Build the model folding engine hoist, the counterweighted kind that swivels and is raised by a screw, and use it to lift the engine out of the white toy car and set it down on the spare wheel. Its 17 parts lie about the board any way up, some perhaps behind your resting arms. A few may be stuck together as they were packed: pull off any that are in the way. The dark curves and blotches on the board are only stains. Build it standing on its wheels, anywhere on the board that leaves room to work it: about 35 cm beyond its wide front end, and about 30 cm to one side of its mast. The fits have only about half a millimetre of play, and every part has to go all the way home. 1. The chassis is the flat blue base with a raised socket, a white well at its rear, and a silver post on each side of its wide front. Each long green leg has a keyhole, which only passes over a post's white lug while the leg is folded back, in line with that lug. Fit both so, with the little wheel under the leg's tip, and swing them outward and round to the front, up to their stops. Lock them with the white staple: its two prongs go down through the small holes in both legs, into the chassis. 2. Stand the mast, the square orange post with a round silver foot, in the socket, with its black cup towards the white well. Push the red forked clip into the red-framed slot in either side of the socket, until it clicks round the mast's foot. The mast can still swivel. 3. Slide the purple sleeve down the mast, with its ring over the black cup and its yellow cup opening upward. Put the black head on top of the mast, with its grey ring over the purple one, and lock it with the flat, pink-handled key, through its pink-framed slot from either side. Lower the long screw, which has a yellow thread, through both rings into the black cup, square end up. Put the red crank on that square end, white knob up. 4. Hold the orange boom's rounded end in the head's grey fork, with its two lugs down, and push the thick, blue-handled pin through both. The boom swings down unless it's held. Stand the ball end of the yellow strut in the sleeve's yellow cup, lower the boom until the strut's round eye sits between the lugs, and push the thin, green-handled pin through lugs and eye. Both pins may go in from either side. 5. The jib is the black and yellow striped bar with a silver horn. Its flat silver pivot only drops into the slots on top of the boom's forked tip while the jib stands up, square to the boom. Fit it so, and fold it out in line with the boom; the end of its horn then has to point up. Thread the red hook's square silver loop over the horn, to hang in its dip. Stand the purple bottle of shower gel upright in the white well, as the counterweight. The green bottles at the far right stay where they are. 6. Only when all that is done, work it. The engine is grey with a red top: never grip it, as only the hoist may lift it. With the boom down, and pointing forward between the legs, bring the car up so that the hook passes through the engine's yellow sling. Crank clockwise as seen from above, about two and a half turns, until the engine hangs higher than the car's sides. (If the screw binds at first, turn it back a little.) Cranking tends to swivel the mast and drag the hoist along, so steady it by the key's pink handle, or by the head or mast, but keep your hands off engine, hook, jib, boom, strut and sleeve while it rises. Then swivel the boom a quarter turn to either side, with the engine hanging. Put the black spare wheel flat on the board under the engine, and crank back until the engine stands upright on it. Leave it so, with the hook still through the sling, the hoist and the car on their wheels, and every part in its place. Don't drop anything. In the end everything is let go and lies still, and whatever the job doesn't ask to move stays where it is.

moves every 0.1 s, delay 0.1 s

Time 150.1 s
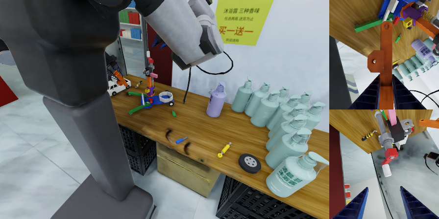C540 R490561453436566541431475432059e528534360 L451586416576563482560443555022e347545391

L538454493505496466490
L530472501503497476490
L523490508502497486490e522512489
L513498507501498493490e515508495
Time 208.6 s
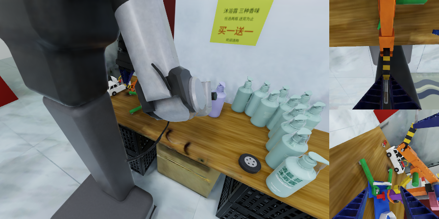C540 R484608402419536547498419558059e508549317 L455592401491599488586502449012e414497445

L493516492514502492500e506506496
L493520493513502492500e508515493
L493521495509502495500
L494521498506501498500
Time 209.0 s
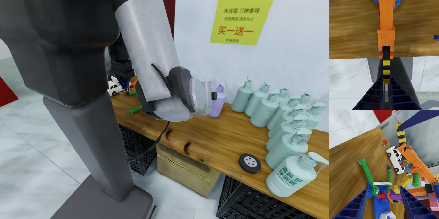C540 R484608402419536547498419558059e508549317 L454599400501600504585501448012e416499444

L497512499
L497504500e498507499
Le497505501
hold
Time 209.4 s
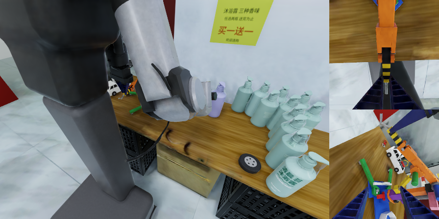C540 R484608402419536547498419558059e508549317 L453602399502600507585502448012e417502443

hold
hold
hold
L493506504497505502514
L486513508495509503508
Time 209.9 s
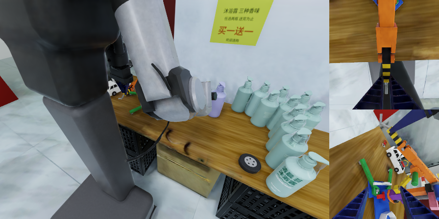C540 R484608402419536547498419558059e508549317 L451604400501600503582502443019e414503444

L480511516495511504500
L477504519494514506500e474502511
L479501523494515506500e474502510
L481501523494514506500
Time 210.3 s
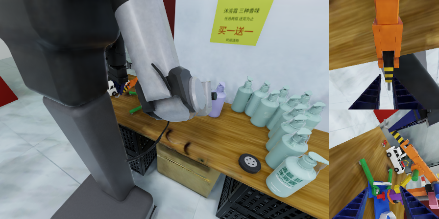C540 R484608402419536547498419558059e508549317 L441606407492600495567502426020e407502447

L483500524495514506500
L483500526496514507500
L485500529497514507500e491503502
L486500530497515508500e493506501
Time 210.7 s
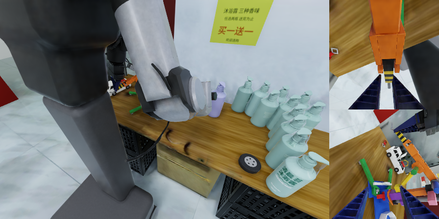C540 R484608402419536547498419558059e508549317 L435606416481598491550502414020e403502449

L487500528496514508500
L489500530497514508500
L492500527499512507500
L495500524500510506500
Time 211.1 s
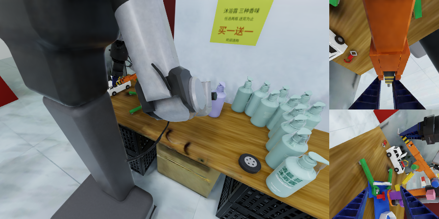C540 R484608402419536547498419558059e508549317 L430606426469595491531501405020e403503449

L497500514500506503500e502505498
L499502506e498506499
L499503501
L499503502
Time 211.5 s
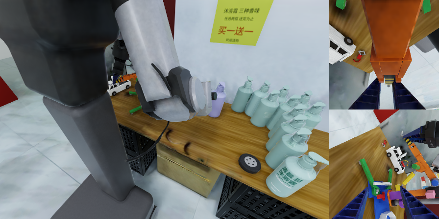C540 R484608402419536547498419558059e508549317 L429605429466594492526501403020e404503448

L499503502
L499503502
L499503502
L499503502
L494493500
L490483499
L489479498
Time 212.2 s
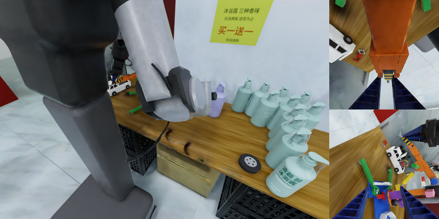C540 R484608402419536547498419558059e508549317 L427602429465593492527502404020e402502449

L492479498
L489478506502496502500
L487477514504491505500
L489495528507481509515
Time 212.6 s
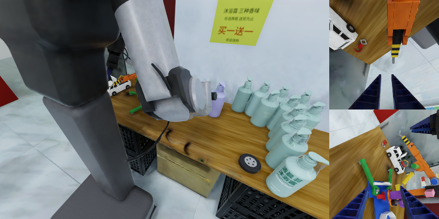C540 R484608402419536547498419558059e508549317 L421593432461592492536507407023e399499450

L492512538508473512515e506518496
L497533538510469511508e513533491
L503547532511469508500
L507547528512474505500
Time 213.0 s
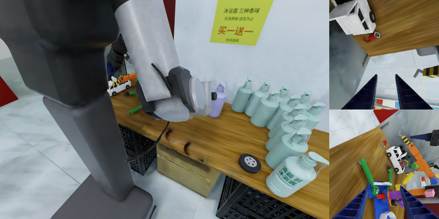C540 R484608402419536547498419558059e508549317 L421607445454588486568525431034e405508446

L507542528512477504500
L507532522509483503500
L504524518508487503500
L501512511505493501500
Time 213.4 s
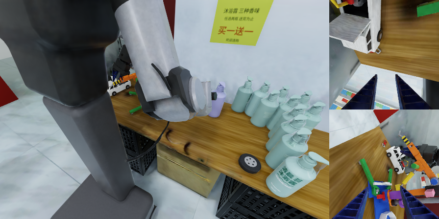C540 R484608402419536547498419558059e508549317 L424619453453587486580535451034e413518439

L500503504502498500500
L499500503
hold
hold
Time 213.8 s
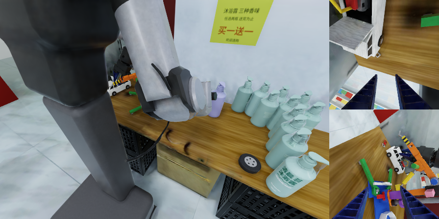C540 R484608402419536547498419558059e508549317 L424619453454587486581535452034e415521437

Le496511495
Le492522490
L502501493497497499500e493526485
L501501491497497500500e498526481
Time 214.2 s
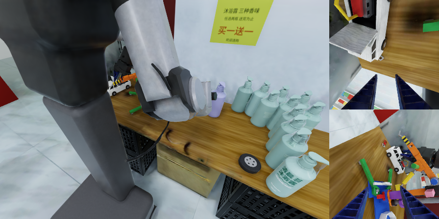C540 R484608402419536547498419558059e508549317 L426619457455589491579535451034e414525434

L490502487496496502500e499528477
L481505481494496505500e501530472
L479505480494495505500e506529468
L476506479493494506500e505524473
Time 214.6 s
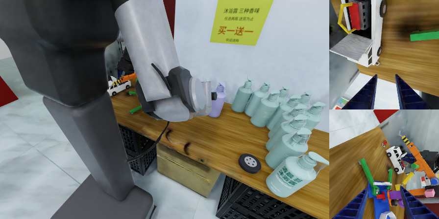C540 R484608402419536547498419558059e508549317 L432618460458591495579534450034e416529429

L471507476492493507500e502520478
L468508474492493507500e499517483
L468508473491493507500
L472507475492494506500
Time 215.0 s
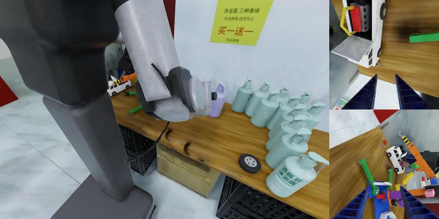C540 R484608402419536547498419558059e508549317 L430618459458590493580534451034e417532426

L474506480493495507500
L473506480493496507500
L473505480494496507500
L474505480494496506500
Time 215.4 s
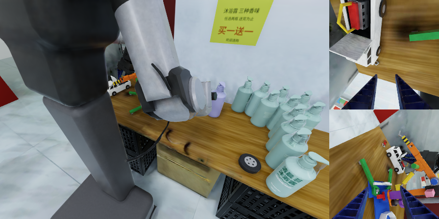C540 R484608402419536547498419558059e508549317 L428618457456589491580534451034e417532425

L482504487496496504500
L490502493497498503500
L493501495498499502500
L498500498
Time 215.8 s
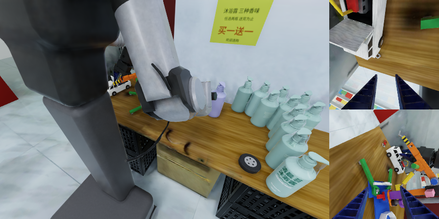C540 R484608402419536547498419558059e508549317 L424619454454588486580535452034e416534424

L498500499
L498500499
hold
hold
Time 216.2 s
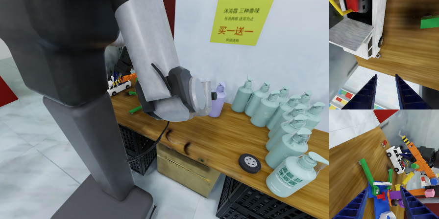C540 R484608402419536547498419558059e508549317 L424619454454588486581535452034e415535424

hold
L498503495503493500500
L497506490506487500500
L495510486508482500500
L494511485510478499500
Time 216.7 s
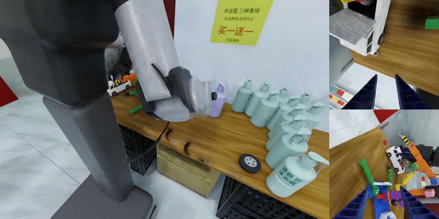C540 R484608402419536547498419558059e508549317 L423621451455588485587539470034e411539421

L490514484512475499500e467523486
L486516483514472498500e461523485
L473518487516472500494
L468520487517470499494
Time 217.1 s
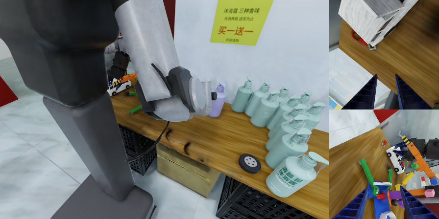C540 R484608402419536547498419558059e508549317 L416628444462592487591540515032e397548413

L462519494520469499492
L459516499521470499494e450512471
L469507504521470497500e456506477
L479498507521472497500
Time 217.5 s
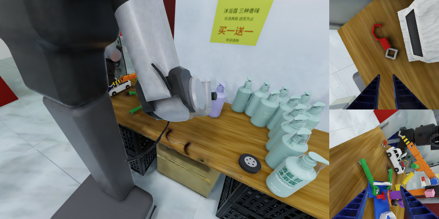C540 R484608402419536547498419558059e508549317 L400634444467594501569524569024e382555399

L493492511520473496500
L499490512519473495500
L500500511514481495500e488499494
L496512508508489497500e485498503
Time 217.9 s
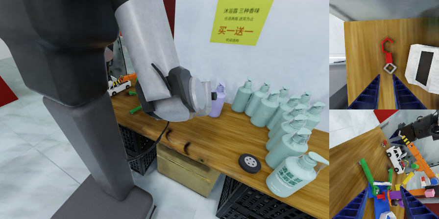C540 R484608402419536547498419558059e508549317 L399632448470595512544503590024e376556393

L495510504504496500500
L500504499
hold
hold
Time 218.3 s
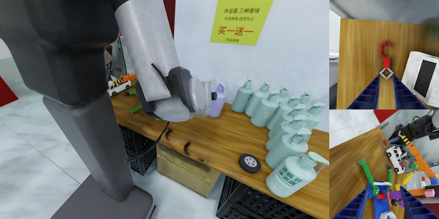C540 R484608402419536547498419558059e508549317 L397634449470594514540500591024e374555394

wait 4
L499508502499501499500
L497517503498501497500
L493523503
L491525505e494497512
L493521503e493496513
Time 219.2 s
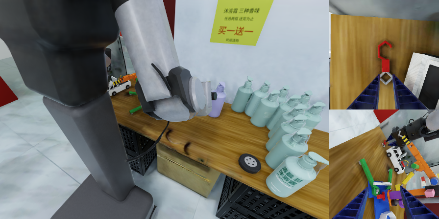C540 R484608402419536547498419558059e508549317 L396643450473595512541500591024e373555395

L493515503
L498507501500501500476
L500502501500501500476
L500500500500500500487
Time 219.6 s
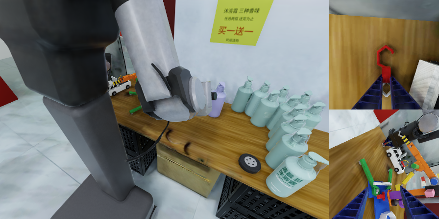C540 R484608402419536547498419558059e508549317 L394646451472595513541500591014e372554397

L500500500500500500487
L500500501500500500487
L501500501
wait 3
L500492499
L500483499
L506481490500497491490
L513484480500494482490
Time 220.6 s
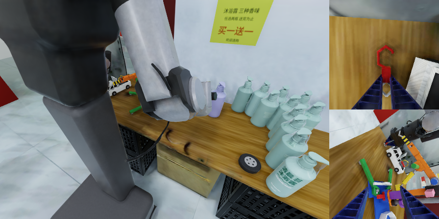C540 R484608402419536547498419558059e508549317 L397641449477597512540498591014e368554393

L518486468500490473490e463493459
L524486463500487467490e461488449
L522473463498486467490
L524460467497486466490
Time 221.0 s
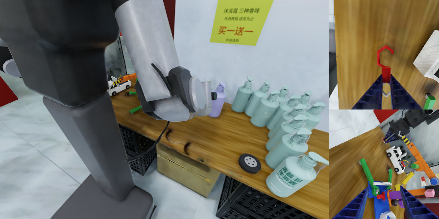C540 R484608402419536547498419558059e508549317 L407634434520597510520486597014e355549376

L518452476497483467490
L508451478494481470490
L501455483494479473490
L496461486494477475490
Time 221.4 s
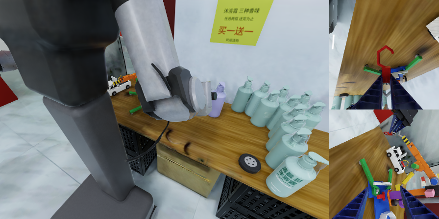C540 R484608402419536547498419558059e508549317 L415614425560579515488491599015e348541358

L501478491495483483490e496482474
L508492497496489490490e498492490
L509498498498495495490
L501501498
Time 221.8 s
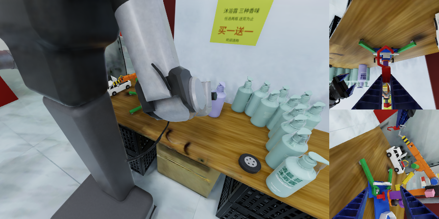C540 R484608402419536547498419558059e508549317 L417608423570568523469500595015e347535350

hold
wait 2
L502502499500500498490
L505504499500500495490
L509507501500499496490
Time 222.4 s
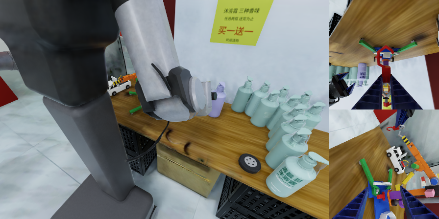C540 R484608402419536547498419558059e508549317 L417609423572566523469501595015e347535350

L512508503e497504509
L513507503e495503512
L512507503
L512507503
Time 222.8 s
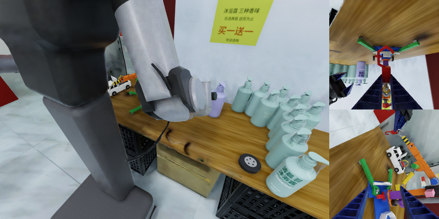C540 R484608402419536547498419558059e508549317 L422612424572565524468501595015e347537352

L511506504501500498490
L507505502502500495490e498503509
L504505501502500493490e496502509
L498505505500501496490
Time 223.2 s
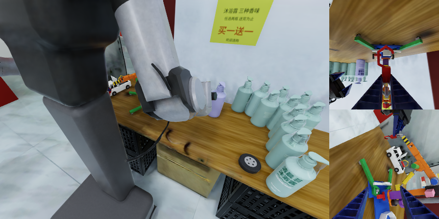C540 R484608402419536547498419558059e508549317 L425614425576559525469500595015e348539355

L497502511
L496499515
L497500514
L498500509
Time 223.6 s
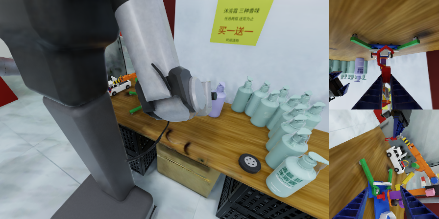C540 R484608402419536547498419558059e508549317 L424614430577559525469501595015e347540359

L500499503
hold
hold
R512500504500501494500 L500499500500500500514
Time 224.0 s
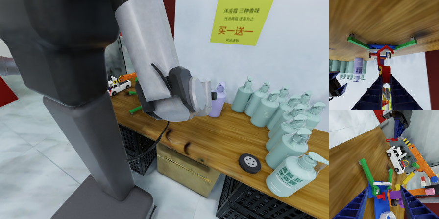C540 R484608402420537547497419558059e509548316 L424614431577559525468501595015e346541360

R524499507499502488500 L500499500500500500510
R543498509500504478500 L492494497501500500507
R555499509500504472500 L484488495
R562498509499504468500 L480487494
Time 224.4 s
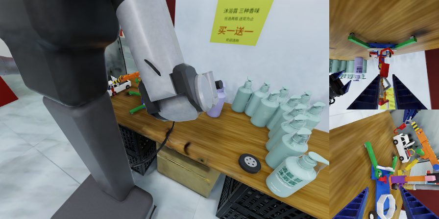C540 R500609405435558550478423560059e512545313 L421612429577558525469501595024e345539358

R563499508499505466500 L483487495
R564498507500505465511 L478495492500496499536
R563498505499505466511 L473502489500492497536
R563498505499505465515e492504498 L476513487498490496523
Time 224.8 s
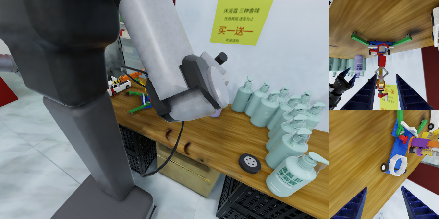C540 R531610408483584551445448566071e514543308 L411610426577556531463501593057e345535353

R562499504499504465510e484510503 L482518490498490496505
R561498504500505466516 L491512494499494498500
R563498503499506466512 L496505497
R556501499499505469519 Le492496503
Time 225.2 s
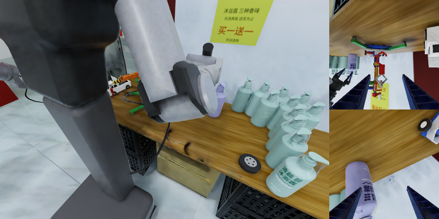C540 R556609409526583550432479570089e509546310 L408614424576554535457503590059e347535349

R551504496499504471514 Le490495504
R535512499499503483507e480513518
R520518505499502494500e492509521
R512510505
